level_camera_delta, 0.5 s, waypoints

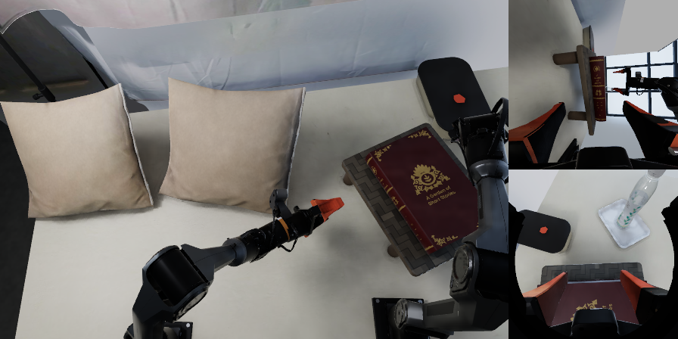R 470 746 361, 46 87 19, 40 -1 -92, 100. L 129 823 266, 88 19 43, 21 -98 1, 100. Camera 965, -6 91 42, 100 7 0

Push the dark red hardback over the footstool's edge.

R503498502500500499500 L530505494494507488500
